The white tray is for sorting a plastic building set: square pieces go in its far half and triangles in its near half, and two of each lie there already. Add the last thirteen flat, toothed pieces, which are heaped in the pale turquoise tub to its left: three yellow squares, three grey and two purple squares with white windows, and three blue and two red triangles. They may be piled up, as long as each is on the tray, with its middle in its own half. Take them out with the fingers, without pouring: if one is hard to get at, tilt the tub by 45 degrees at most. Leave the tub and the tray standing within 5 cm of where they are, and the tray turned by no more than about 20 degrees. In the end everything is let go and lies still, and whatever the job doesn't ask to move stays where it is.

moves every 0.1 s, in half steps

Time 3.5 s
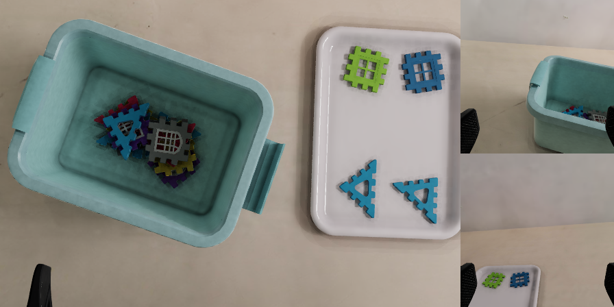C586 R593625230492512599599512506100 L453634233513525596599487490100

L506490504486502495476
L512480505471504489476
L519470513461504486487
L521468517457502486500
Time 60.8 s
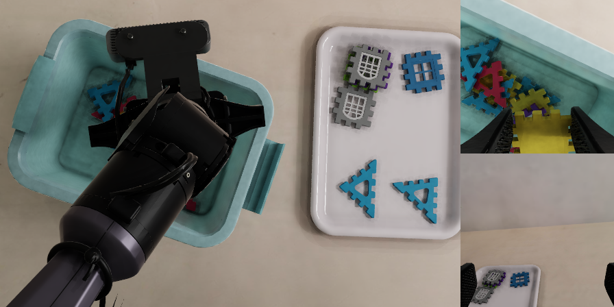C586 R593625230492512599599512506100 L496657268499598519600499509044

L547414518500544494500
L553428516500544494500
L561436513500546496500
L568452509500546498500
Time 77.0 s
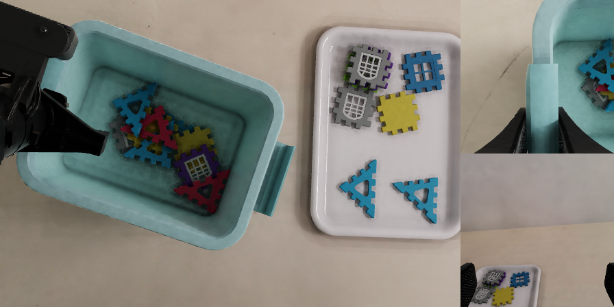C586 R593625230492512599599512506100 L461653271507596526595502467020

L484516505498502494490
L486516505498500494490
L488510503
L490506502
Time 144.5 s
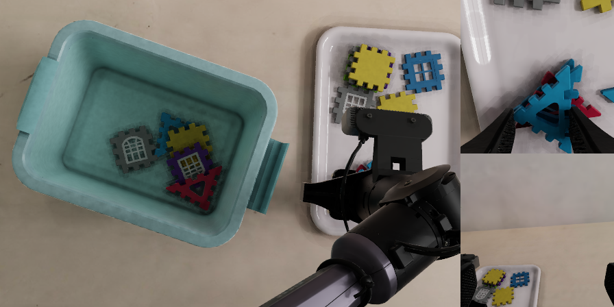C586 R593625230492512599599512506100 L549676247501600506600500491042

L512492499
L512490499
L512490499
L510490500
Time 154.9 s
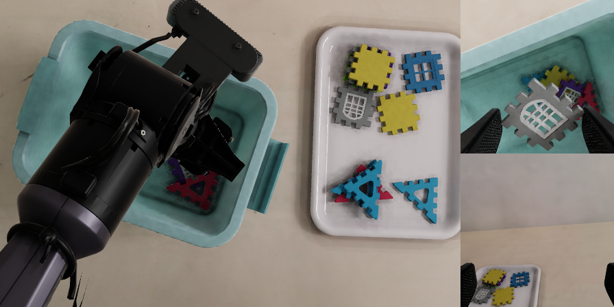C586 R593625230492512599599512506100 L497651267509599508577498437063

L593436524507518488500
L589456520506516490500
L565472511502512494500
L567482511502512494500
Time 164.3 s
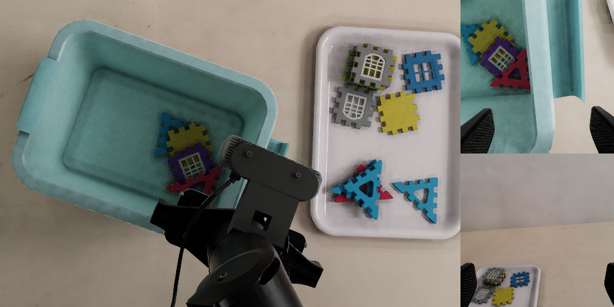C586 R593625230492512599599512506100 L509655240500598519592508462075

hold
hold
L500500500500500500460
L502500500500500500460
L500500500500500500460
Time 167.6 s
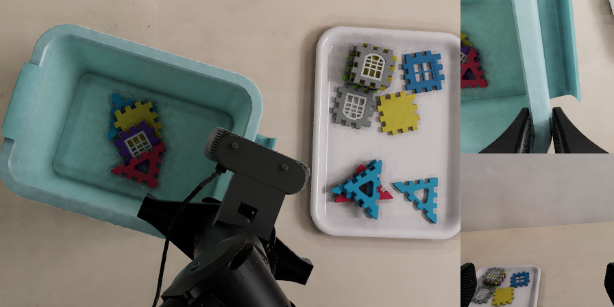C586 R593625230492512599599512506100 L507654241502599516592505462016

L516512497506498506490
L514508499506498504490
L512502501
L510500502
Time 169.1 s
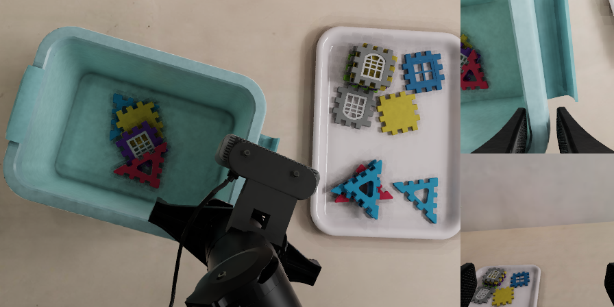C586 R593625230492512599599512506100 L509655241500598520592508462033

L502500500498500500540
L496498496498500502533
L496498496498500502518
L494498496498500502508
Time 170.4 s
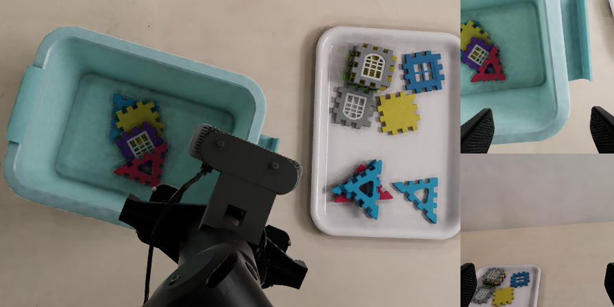C586 R593625230492512599599512506100 L502645242503598518593504464075

L419502532484490495500
L423516535484490495500
L435536535486490499500
L445554534486490501500
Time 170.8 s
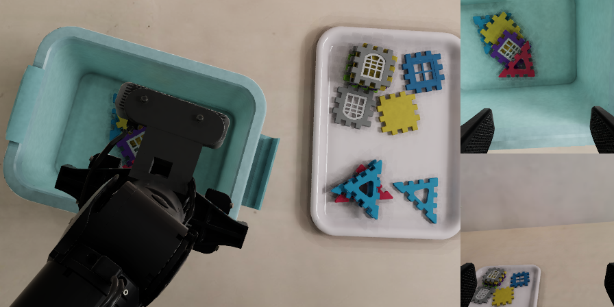C586 R593625230492512599599512506100 L490647248503599510595500469075

L459560530488492501500
L471566529490492502500
L477570529494492502500
L483570525494492504500
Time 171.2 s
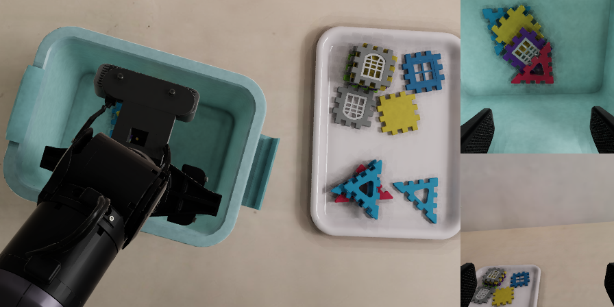C586 R593625230492512599599512506100 L485657252501600503596500473075

L487566521496494504500
L493544514
L495538512500496502500
L494536510500494502500
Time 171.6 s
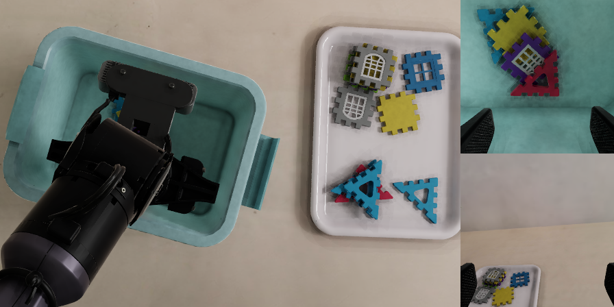C586 R593625230492512599599512506100 L485664253500600501597501474075

L494540510498494502500
L492530508
L494526508
L496524506
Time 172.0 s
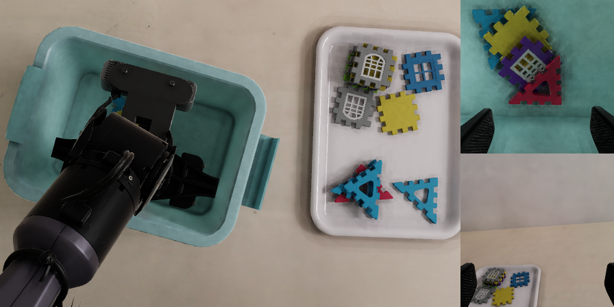C586 R593625230492512599599512506100 L485668254499600500597501475075

L498526506
L498526506
L496526506
L496524506
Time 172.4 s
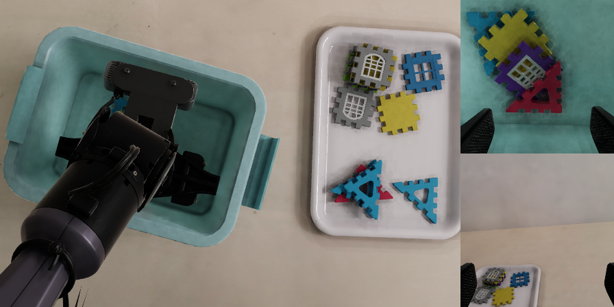C586 R593625230492512599599512506100 L485671254499600500597501476075

L496518504
L494514504
L494510502
L494510502
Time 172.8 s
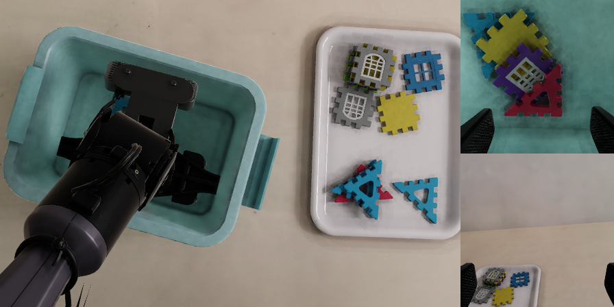C586 R593625230492512599599512506100 L485671254499600500597501476075

L494508502
L494508502
L496506502
L496504502
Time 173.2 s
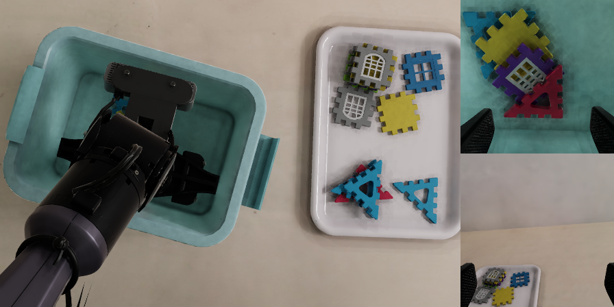C586 R593625230492512599599512506100 L485672254499600500597501477075

hold
hold
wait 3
L496508492488504505494
L489516484478508507494
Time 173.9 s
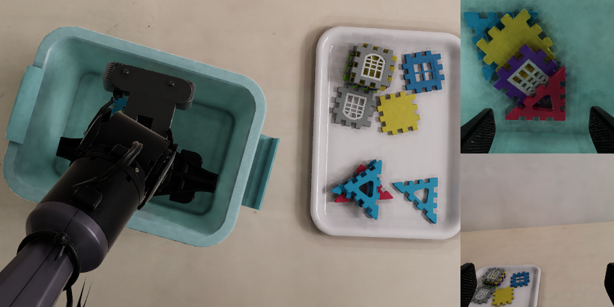C586 R593625230492512599599512506100 L484674255498600499597502476072

L487520483474512507500
L489516478474512505500
L493512480478510503500
L499510486486506501500
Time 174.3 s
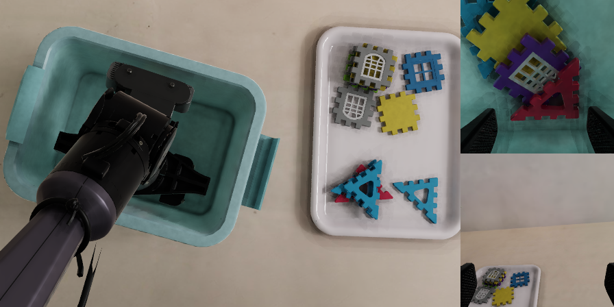C586 R593625230492512599599512506100 L482677252493599487595503470070

L502510492492504500500
L506512496
L506512498
L506510500
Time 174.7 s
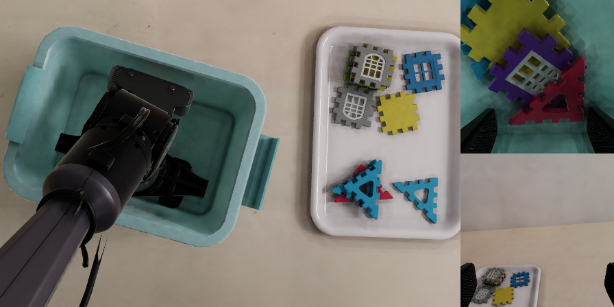C586 R593625230492512599599512506100 L481679251492598484595503469070

L506506500
L506502500
L506502500
L506502500
L506502500
L506502500
L506502500
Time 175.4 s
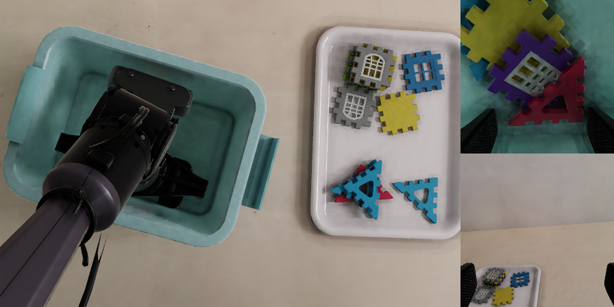C586 R593625230492512599599512506100 L481680251492598484595502469070

L504502500
hold
hold
hold
L502500500500500500494
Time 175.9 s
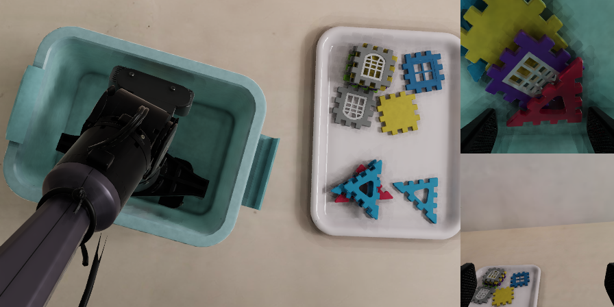C586 R593625230492512599599512506100 L482680251493598484595502469069

L502500500500500500494
L500500500500500500488
L498500502500500500488
L496498500500500502488
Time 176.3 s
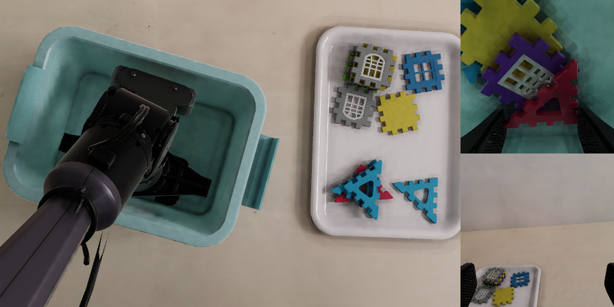C586 R593625230492512599599512506100 L482680251494599484595501470056

L496498500500500502488
L494498500500500502488
L496498498500500502494
L496500498500500502494
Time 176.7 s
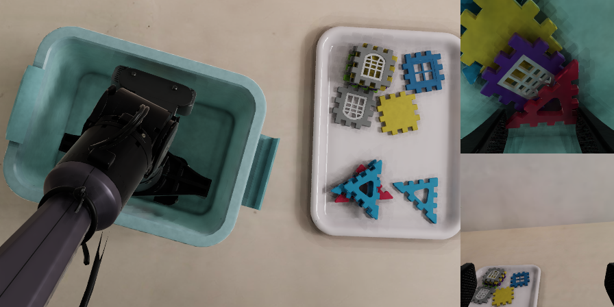C586 R593625230492512599599512506100 L482680251494599484595501470053

L496500498500500502494
L496500498500500502504
hold
L498480500
L500462502500500500500
L508418504502496492500
L518376503503492486500
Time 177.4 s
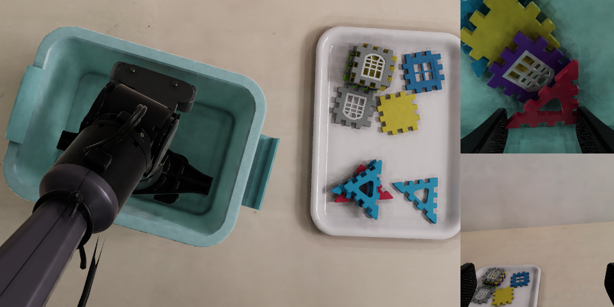C586 R593625230492512599599512506100 L483674252495599485596500471053

L536356496507488478500
L552354488507484474500
L573368479509482472500
L593380472509480472500
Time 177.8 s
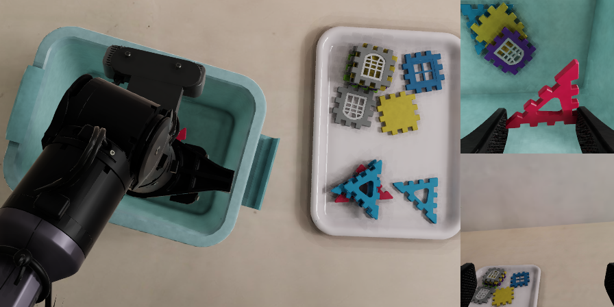C586 R593625230492512599599512506100 L491654253509599491597489479053

L599408468507482478500
L595430468503484482500
L589446468501486486500
L563460475502490490500
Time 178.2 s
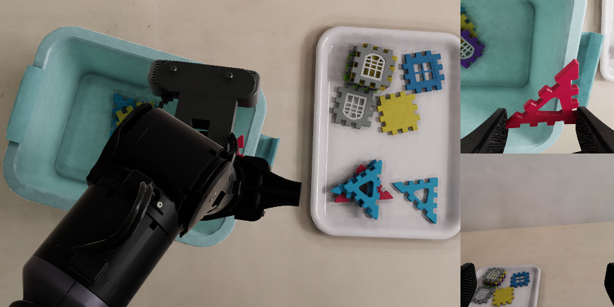C586 R593625230492512599599512506100 L506644249518598496598482487053

L565472475500492492500
L573482475498492494500
L587486474498490494500
L565488477498492496500
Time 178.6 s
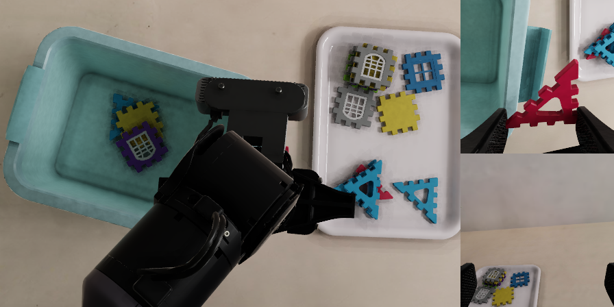C586 R593625230492512599599512506100 L517643246520598497598480493053

L563498479496494498500
L569508483494494498500
L581514482492492498500
L559508483494496498500
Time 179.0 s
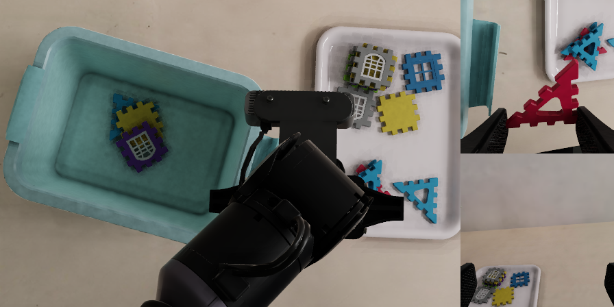C586 R593625230492512599599512506100 L528646244519598495598480497053

L557516483492496498500
L561526485488496499500
L571536485486494499500
L553524484488496499500
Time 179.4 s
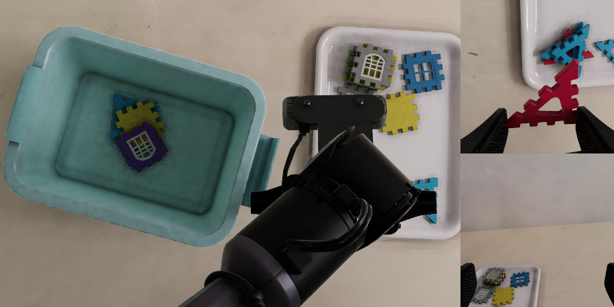C586 R593625230492512599599512506100 L538653244519598490598481501053

L548530488488498499500
L548540492486498499500
L552548494484498499500
L540536492486498499500
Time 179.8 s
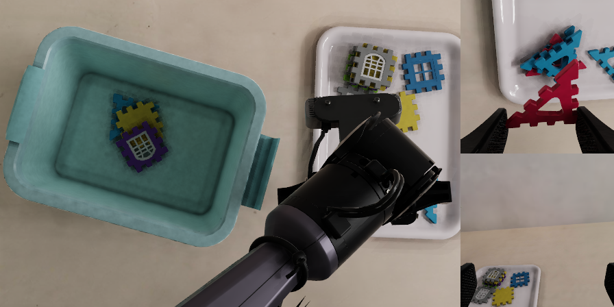C586 R593625230492512599599512506100 L545663244519597485598482505053

L530530493490500498500
L522522495492500498500
L520520497494502498500
L518516499494502496500
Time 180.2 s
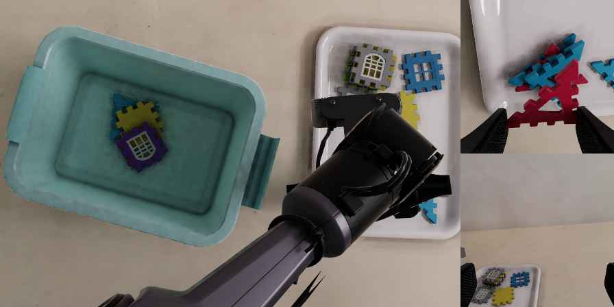C586 R593625230492512599599512506100 L547669244518597481598483507053

L516510499496502496500
L514504499
L512502501
L512500503498502496500
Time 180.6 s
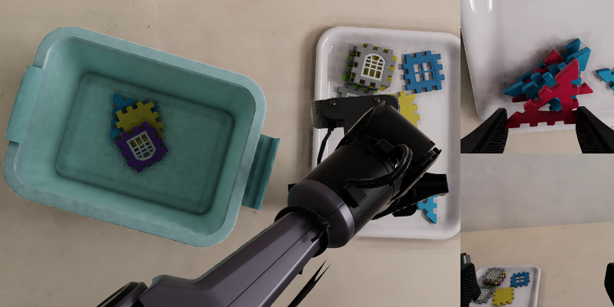C586 R593625230492512599599512506100 L548673244517596479599485507053

L514500503
L514498503498500494500
L510494502
L508488502
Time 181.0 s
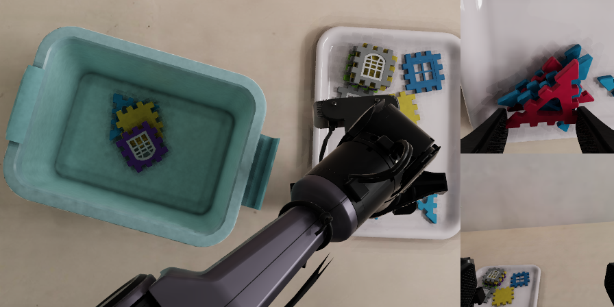C586 R593625230492512599599512506100 L549676244517596478599485507053

L508484504
L508484504
L506484504
L506486502
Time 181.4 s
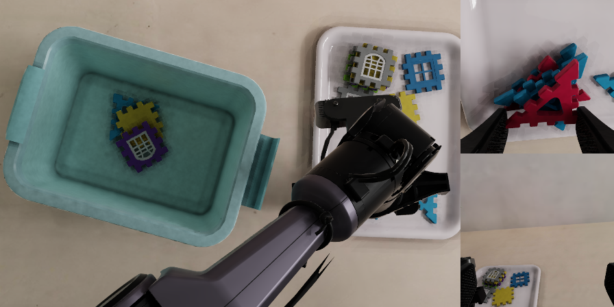C586 R593625230492512599599512506100 L550675244518596477598483507053

L504488502
L502490502
L502490502
L502494502
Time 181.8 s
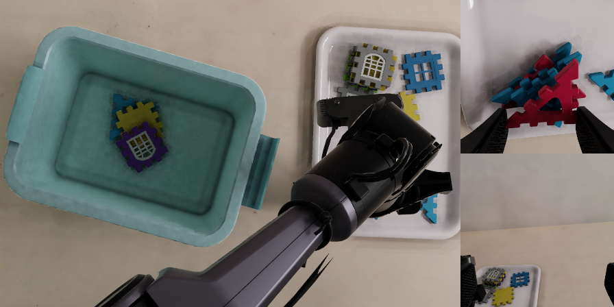C586 R593625230492512599599512506100 L550674245519596478598482507053

L500496500
hold
hold
hold
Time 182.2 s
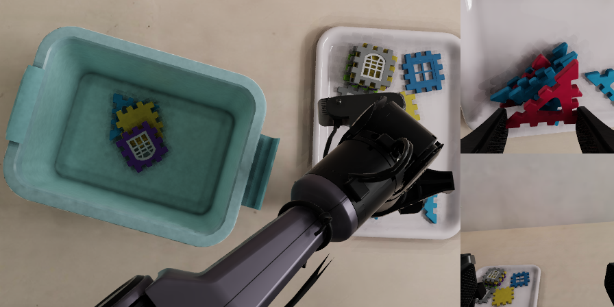C586 R593625230492512599599512506100 L550674245519596478598482507053

hold
hold
L498502498498500502523
L498502498498500502523
L500502500500500500515
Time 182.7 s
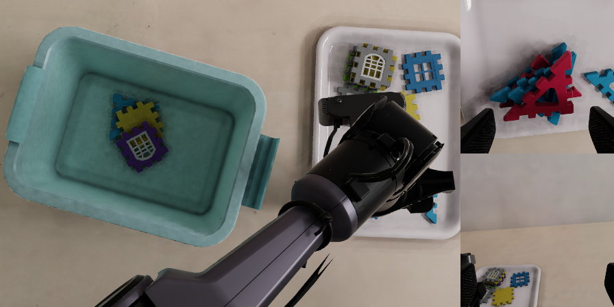C586 R593625230492512599599512506100 L551673245520596478598482507074

hold
hold
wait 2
L488460493504502502500
L473418487510502502500
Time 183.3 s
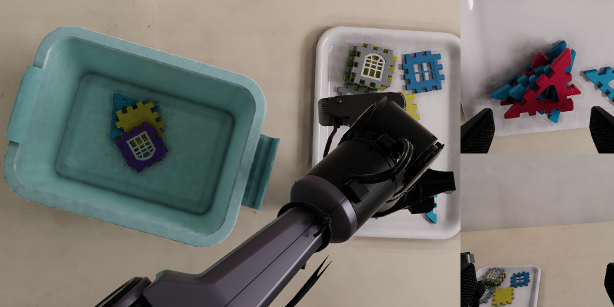C586 R593625230492512599599512506100 L550671245520596479598481507075

L454388490520504501500
L440378497528504503500
L424392503532508505500
L410404510530510507500
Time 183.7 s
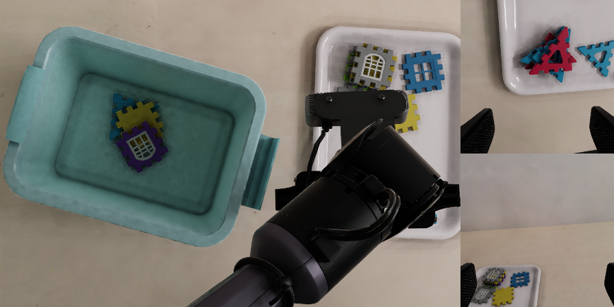C586 R593625230492512599599512506100 L541651245521598492598479502075

L409430516524510507500
L409450522520510507500
L411464526516508507500
L411478526512510509500
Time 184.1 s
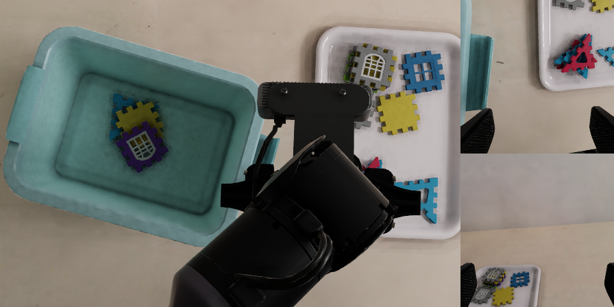C586 R593625230492512599599512506100 L528642248519598501598481496075

L409486528510510510500
L409492528510510510500
L407502528509510512500
L409510528509512512500
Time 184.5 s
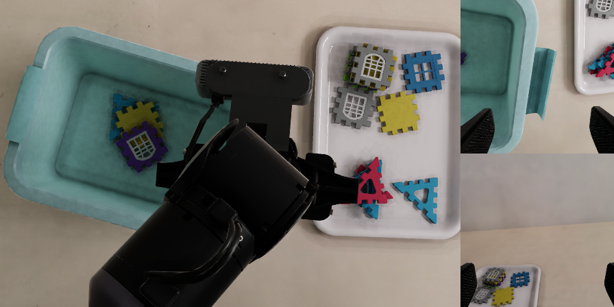C586 R593625230492512599599512506100 L513641252515599504599486491075

L411516528507512512500
L415526530509512512500
L421532534511512512500
L425538533511512512500
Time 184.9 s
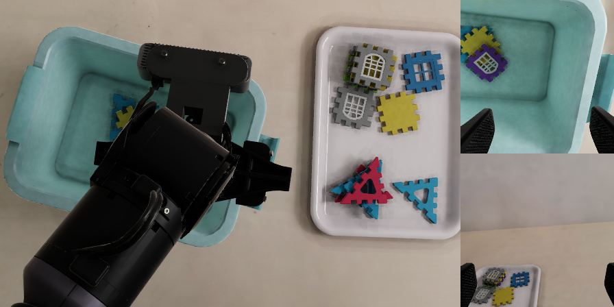C586 R593625230492512599599512506100 L499645255509599505599492486075

L431548531513512513500
L435556529515512513500
L449550524513510511500
L459550522513510511500
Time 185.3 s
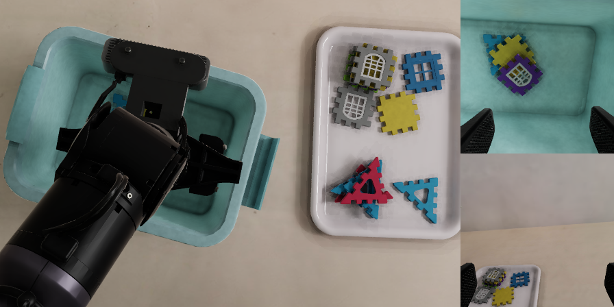C586 R593625230492512599599512506100 L490654258503600509598498481075

L465554522514508509500
L471560519512508509500
L477562517510506510500
L487542513508504508500
